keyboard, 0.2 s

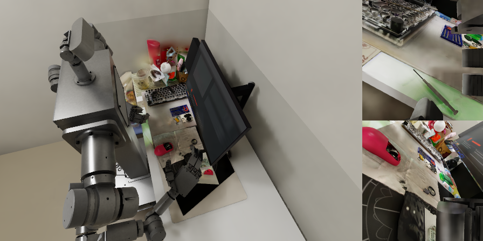R 0 829 338, -23 45 86, -95 8 -30, 110, tips -62 -34 151, -96 -159 147, -71 -178 144, -6 -90 64. L -266 938 679, 40 84 37, 91 -34 -23, 37, tips -57 85 126, -62 129 121, -39 153 127, -11 105 32. Camera 973, 0 82 57, 100 0 0

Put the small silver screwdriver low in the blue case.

R> z2 L> f2 s1 i1 z3
